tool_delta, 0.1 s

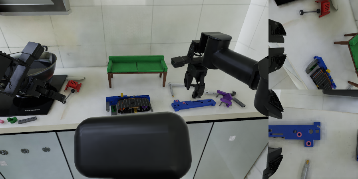R 289 485 693, -1 100 0, -20 -1 98, 66. L -297 388 527, 27 77 58, 90 1 -43, 11. Camera 562, 0 55 83, 100 0 0

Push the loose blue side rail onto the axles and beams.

R498499508500500500499 L500500500500500500501
